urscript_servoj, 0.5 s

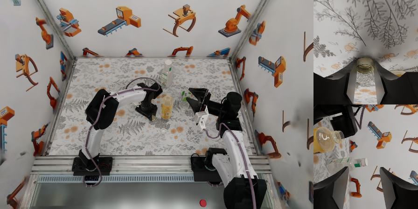R joints -4 45 30 7 -71 -81, 258 -178 272, 39 92 -6, 28 -6 96, 54. L joints -44 122 89 -57 -3 -100, 270 4 13, 2 2 -100, 84 -55 0, 29. Camera -168 -19 944, 49 -1 -87, -1 -100 1
servoj([-0.0673, 0.7840, 0.5172, 0.1224, -1.2437, -1.4192]) # right
rq_move(111) # right
servoj([-0.7706, 2.1354, 1.5472, -0.9905, -0.0562, -1.7378]) # left
rq_move(179) # left

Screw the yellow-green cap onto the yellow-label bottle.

servoj([0.1723, 0.7960, 0.3821, 0.4303, -1.1107, -1.4157]) # right
rq_move(89) # right
servoj([-0.7753, 2.0719, 1.5960, -1.0733, -0.0805, -1.7078]) # left
rq_move(191) # left
